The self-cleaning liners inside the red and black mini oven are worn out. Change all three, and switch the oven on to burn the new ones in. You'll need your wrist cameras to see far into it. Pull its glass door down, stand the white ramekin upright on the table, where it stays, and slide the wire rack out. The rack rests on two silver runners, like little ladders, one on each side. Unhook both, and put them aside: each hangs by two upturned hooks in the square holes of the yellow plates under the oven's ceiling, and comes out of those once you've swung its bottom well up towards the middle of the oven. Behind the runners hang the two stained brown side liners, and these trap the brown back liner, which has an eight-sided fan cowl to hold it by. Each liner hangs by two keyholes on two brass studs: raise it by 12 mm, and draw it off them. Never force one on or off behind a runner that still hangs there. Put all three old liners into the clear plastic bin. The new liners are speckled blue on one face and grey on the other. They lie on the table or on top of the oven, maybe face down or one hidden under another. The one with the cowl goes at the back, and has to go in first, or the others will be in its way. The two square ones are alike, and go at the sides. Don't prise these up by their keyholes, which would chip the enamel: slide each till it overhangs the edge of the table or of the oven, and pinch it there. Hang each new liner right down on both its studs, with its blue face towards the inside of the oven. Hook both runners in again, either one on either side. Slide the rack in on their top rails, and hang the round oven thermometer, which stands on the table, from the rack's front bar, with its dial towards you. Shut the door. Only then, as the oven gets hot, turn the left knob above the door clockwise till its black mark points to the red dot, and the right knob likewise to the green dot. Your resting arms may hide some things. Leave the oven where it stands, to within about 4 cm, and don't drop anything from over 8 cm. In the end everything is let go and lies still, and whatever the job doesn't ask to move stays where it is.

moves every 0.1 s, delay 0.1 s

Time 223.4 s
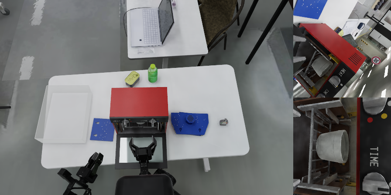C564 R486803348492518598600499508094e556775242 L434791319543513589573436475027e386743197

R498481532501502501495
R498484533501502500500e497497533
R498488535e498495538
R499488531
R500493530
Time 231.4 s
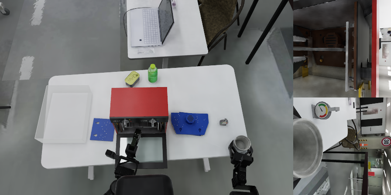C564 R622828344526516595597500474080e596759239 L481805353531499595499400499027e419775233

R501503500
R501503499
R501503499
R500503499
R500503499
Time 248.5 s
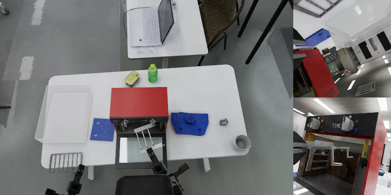C564 R497792321452496588516598513004e587764233 L409816312523504597548413492016e383747207

R519478481503500501497 L522492514503499511500
R519472483504501501497 L524491514503500511500
R512484489 L515494509502500506500
R511481494502501501497 L517494510502500506500
R513471497503502501497 L522493513503500511500
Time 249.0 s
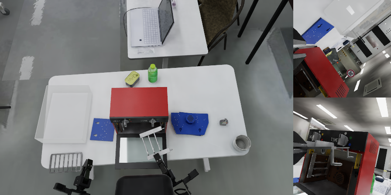C564 R504782315453491588514597518004e596757230 L418813317520505598563423491016e388753208

R514469497503502501497 L524492514503500510500
R509470504503502501497e506493495 L521494513502499510500
R504468511503502501497e502498498 L521494513502499510500
R502466514503502501497 L521494512502500510500
R499468518503502501497 L521495513502500511500
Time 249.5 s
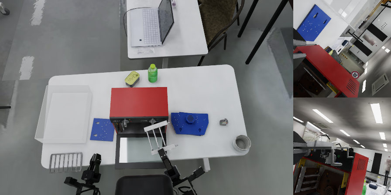C564 R508766318457486589514597521004e599755230 L429810324518506598577437490016e392758211

R498468523503503501497 L521495513501499512500e511511505
R497469523502503502497 L521495513501499511500
R494476528499505502497 L520494514501499511500
R492484533497507502497 L521494515501498513500
R491486533497508502497 L521494513501499512500
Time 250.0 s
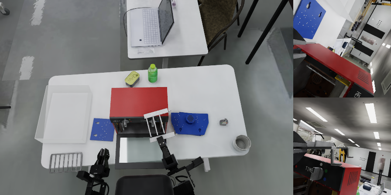C564 R506756331464489593515597518004e592760235 L438808330513510599589456492016e396762214

R490490533496509502497 L520495512500499511500
R489494535495509502497 L519495512500499511500
R488496537494510503497 L520494512500499511500
R492494524497506502497e467515509 L513496508500499507500
R492496523498505502497e469511509 L517495511500499509500
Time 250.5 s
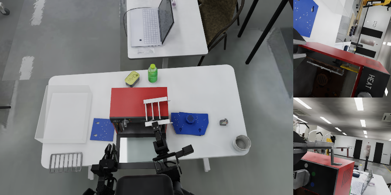C564 R500755346478497597515599506004e575770243 L447806335509514599596473495016e400765219

R493504528495507501497 L524496515499498516500
R492506524497505501497 L528492521500498516500
R494505515 L524492521500498512500
R497508509 L519494518500499509500
R499503505 L513495517501500505500
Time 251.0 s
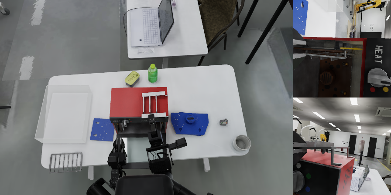C564 R497759355484501599515599501004e565773247 L457805343501518598600497500016e405769225

R500500502 L507497516
Re503499507 L504498514
Re504498508 L504499511
L504499509
L503500508
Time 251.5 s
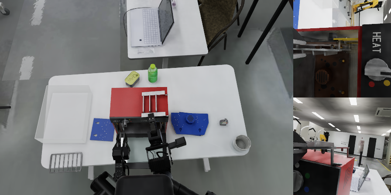C564 R497759355484501599515599501004e565773248 L459804349500518598600498500016e408771230

L503500508
L503500509500500501500
L503500508
L502499505
Re503499505
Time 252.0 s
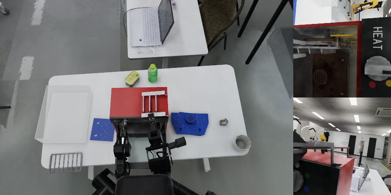C564 R497759355484501599515599501004e566773249 L460804352500518598600498500016e410772232

Re503499505
hold
hold
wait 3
R501501500500500500514 L500500506
R500501500500500500508 L500501512
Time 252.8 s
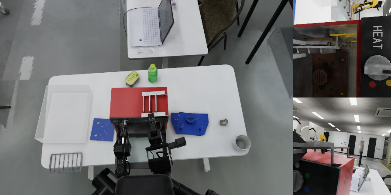C564 R497759355484501599515599501005e566773250 L460804353500518598600499500016e410772233

R500500500500500500505 L500500513
L500499511
L502497508500500495500
L503496506500500490500
R501499492 L502496507500500490500
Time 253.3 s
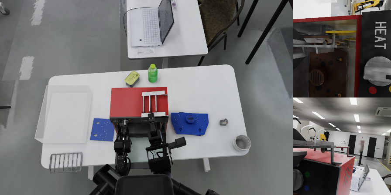C564 R497759355484501599515599501011e567773249 L461803358502517598600492499016e412773236

R502499485 L500498508500500493500
R501503487 L499499507500500496500
R501503489e505499497 L499499504500499498484
R502502490e505499497 L499499501500499500484
R501501490 L499499500500500500492
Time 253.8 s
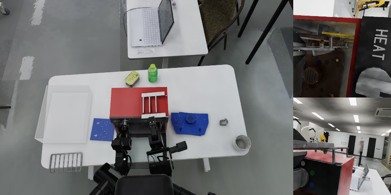C564 R498758350484501599515599502011e568773247 L461803360503517598599486499004e414773237

R502502491
R501503493
R501503497
R500502499
R500502499
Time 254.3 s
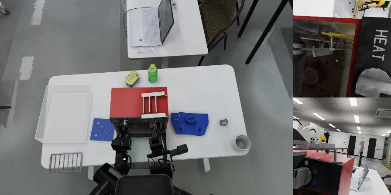C564 R499758347484501599515599502011e570772246 L461803360503517598599486499004e414773236

R500502499
R500502499 L502499498500500496497
L504497496500500491497
L505497496499499490497
L503499497499499495497
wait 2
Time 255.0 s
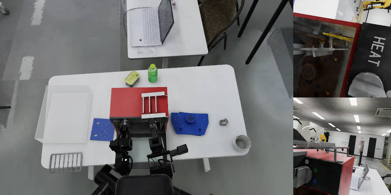C564 R499759347484501599515599501011e570772246 L463802359505517598597476500004e415774235

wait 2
L502497501500500495497
L504495501500500491497
L505495500500500489497
L504497500500500492497
L504496500500500492497
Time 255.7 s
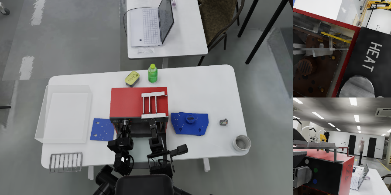C564 R499759347484501599515599501011e570772246 L464800359507516598593463499004e417774234

L504495500500500490497
L505495500500500489497
L504496500500499492497e499500503
L504496500500499492497e498499504
L504494501500501491497
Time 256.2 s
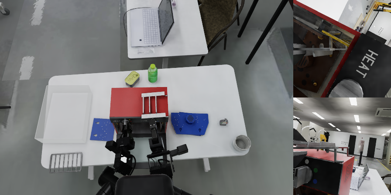C564 R499759347484501599515599501011e570772246 L466799359508514599586448500004e418775234

L505493501500501489497
L503494501500500492497
L503495500500500492497
L504494500500500490497
L505494500500500489497
